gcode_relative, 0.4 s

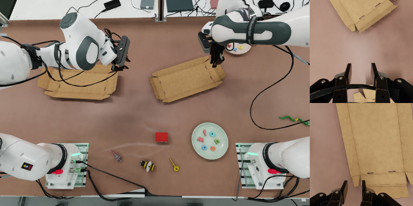R 473 -280 179, -25 -7 -97, 96 13 -26, 30. L 449 183 227, 13 -35 -93, -94 25 -22, 36. Camera -12 26 938, 33 2 -94, -1 -100 -2

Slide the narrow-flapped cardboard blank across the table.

T1 G91 G1 X-1.1 Y3.1 Z-4.1 A0.6 B0.5 C1.3 S30.1
T2 G91 G1 X-29.9 Y-45.8 Z-52.9 A1.2 B-12.0 C-21.5 S36.1
